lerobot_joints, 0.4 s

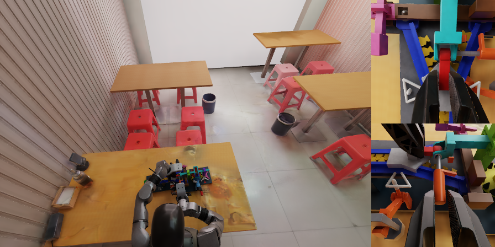R joints -34 -23 47 -29 65 32 -77, 305 -25 87, 89 7 -46, 9 -100 2, 11. L joints -97 22 -80 53 -32 34 -68, 370 2 91, 4 -37 -93, -100 -10 0, 9. Camera -74 -67 1085, 67 -2 -74, -6 -100 -3
{"right_j1.pos": -34.2, "right_j2.pos": -23.3, "right_j3.pos": 46.8, "right_j4.pos": -29.1, "right_j5.pos": 65.3, "right_j6.pos": 32.1, "right_j7.pos": -77.1, "right_grip.pos": 13, "left_j1.pos": -97.2, "left_j2.pos": 21.6, "left_j3.pos": -80.4, "left_j4.pos": 53.0, "left_j5.pos": -32.3, "left_j6.pos": 33.8, "left_j7.pos": -68.3, "left_grip.pos": 11}

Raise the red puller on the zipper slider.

{"right_j1.pos": -35.0, "right_j2.pos": -22.5, "right_j3.pos": 45.1, "right_j4.pos": -27.2, "right_j5.pos": 65.3, "right_j6.pos": 33.2, "right_j7.pos": -75.4, "right_grip.pos": 0, "left_j1.pos": -97.2, "left_j2.pos": 21.6, "left_j3.pos": -80.4, "left_j4.pos": 53.0, "left_j5.pos": -32.3, "left_j6.pos": 33.8, "left_j7.pos": -68.3, "left_grip.pos": 0}
